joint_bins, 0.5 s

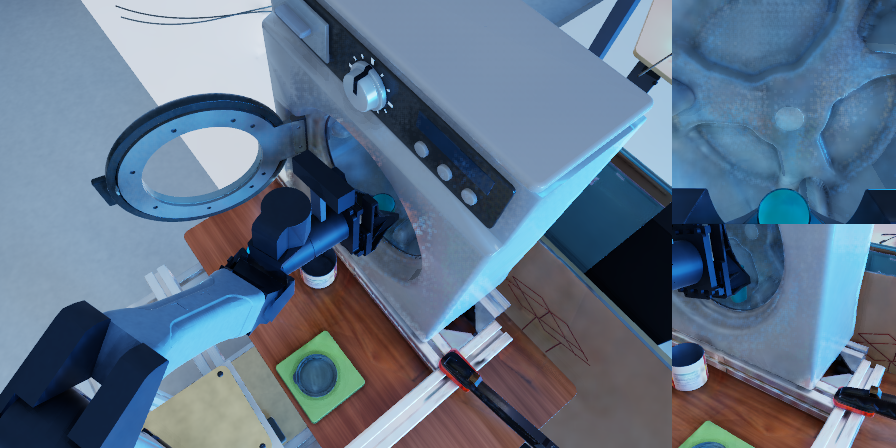R joints 21 95 44 42 20 -8, 458 113 153, 99 3 -14, 6 -98 19, 36. Camera 196 -128 791, 27 37 -89, 81 -59 0

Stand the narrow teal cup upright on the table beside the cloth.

153 76 90 102 171 150 89
